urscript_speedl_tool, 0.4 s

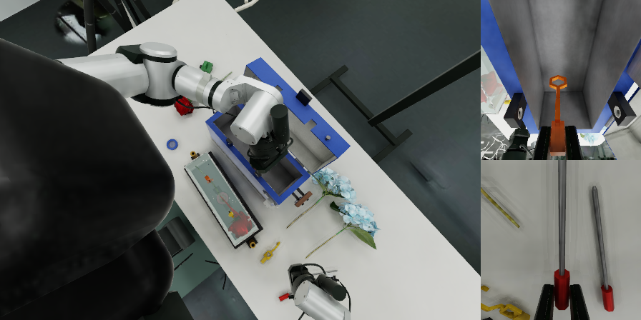R 189 849 -235, -4 100 0, 15 1 -99, 14. L 95 667 135, 23 94 -27, 75 0 66, 12. Camera 894, 0 98 22, 100 0 0

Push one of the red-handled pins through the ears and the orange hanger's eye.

speedl(in_tool([-0.003, -0.011, -0.009, 0.03, -0.01, -0.01]), a=5) # right
rq_move(255) # right
speedl(in_tool([0.000, 0.000, 0.000, 0.00, 0.00, 0.00]), a=5) # left
rq_move(255) # left
